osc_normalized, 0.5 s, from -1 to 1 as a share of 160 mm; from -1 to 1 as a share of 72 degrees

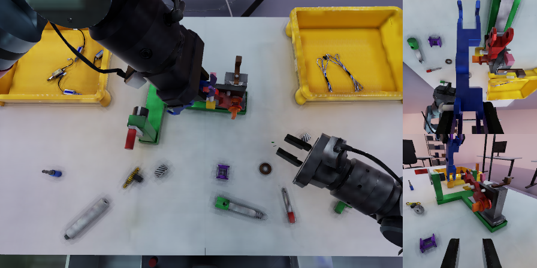R 263 -180 125, 56 80 -20, 82 -57 1, 24. L 339 5 245, -5 -50 -86, 99 -11 1, 28. Camera 143 3 602, 29 0 -96, 1 -100 0

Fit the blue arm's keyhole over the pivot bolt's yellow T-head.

[0.000, 0.000, 0.000, 0.000, 0.000, 0.000, -0.08, 0.006, -0.198, -0.336, -0.007, -0.004, 0.009, 1.00]
